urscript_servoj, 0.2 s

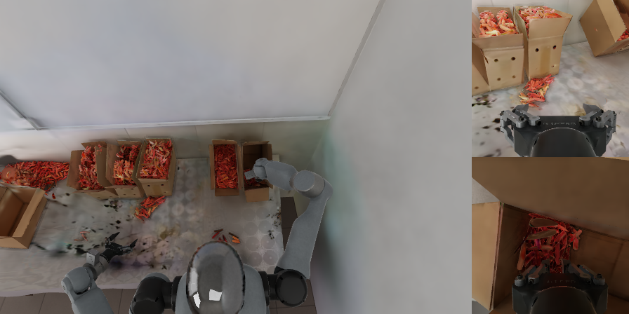R joints -142 -68 66 75 40 -16 -26, 651 -203 110, 39 4 -92, 88 25 39, 21. L joints 110 -68 -91 -113 -14 28 69, 302 467 192, 76 -31 -57, -38 -93 0, 102. Camera -84 -37 1446, 55 -4 -83, -6 -100 1
servoj([-2.4862, -1.1829, 1.1476, 1.3089, 0.7029, -0.2802, -0.4585]) # right
rq_move(202) # right
servoj([1.9246, -1.1815, -1.5952, -1.9786, -0.2364, 0.4933, 1.2073]) # left
rq_move(0) # left

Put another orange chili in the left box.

servoj([-2.4886, -1.1843, 1.1463, 1.3061, 0.7019, -0.2788, -0.4626]) # right
rq_move(201) # right
